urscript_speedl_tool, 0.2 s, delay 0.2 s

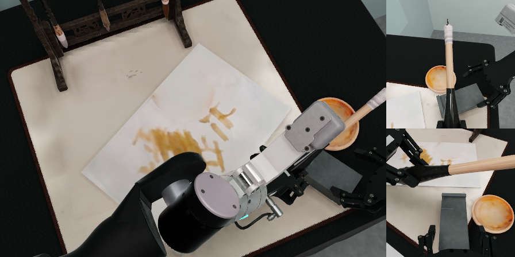R 257 735 212, -65 57 49, 60 -1 80, 72. L 154 681 207, 59 69 42, 58 0 -82, 29. Camera 812, 0 93 37, 100 0 0

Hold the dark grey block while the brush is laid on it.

speedl(in_tool([0.000, 0.002, -0.002, 0.00, 0.00, 0.00]), a=5) # right
rq_move(0) # right
speedl(in_tool([0.003, -0.002, -0.003, 0.00, 0.00, 0.01]), a=5) # left
rq_move(255) # left
